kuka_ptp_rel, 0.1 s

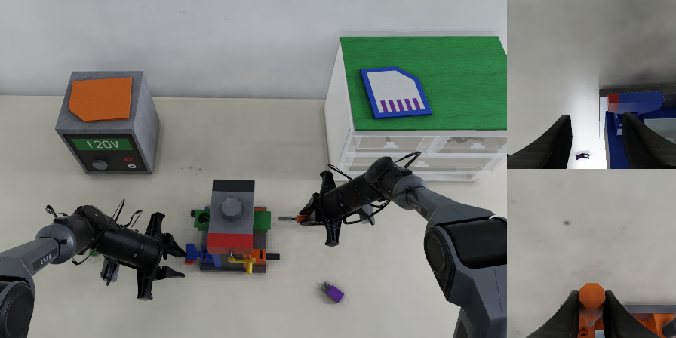R joints 9 121 -71 49 50 65, 367 -111 37, 0 57 -82, -100 1 1, 15. L joints -4 100 -41 -51 48 -52, 250 158 64, 0 -57 -82, 100 -2 1, 36. Camera 4 4 865, 51 0 -86, 1 -100 0

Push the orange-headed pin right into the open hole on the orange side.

R: PTP_REL {A1 0.36, A2 0.13, A3 -0.22, A4 0.05, A5 -0.13, A6 0.31}
R: GRIP(0.0)
L: GRIP(36.0)
